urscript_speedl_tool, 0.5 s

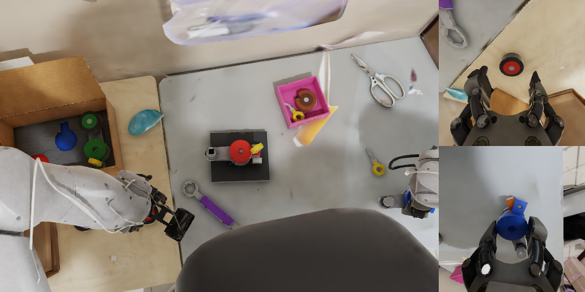R 480 1044 116, 25 97 -5, -19 0 -98, 61. L -179 1040 86, 1 100 1, -49 1 -87, 79. Camera 1088, 0 97 23, 100 0 0

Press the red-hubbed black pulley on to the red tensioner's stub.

speedl(in_tool([0.000, 0.000, 0.000, 0.00, 0.00, 0.00]), a=5) # right
rq_move(213) # right
speedl(in_tool([-0.001, 0.000, 0.055, -0.01, -0.01, 0.02]), a=5) # left
rq_move(94) # left
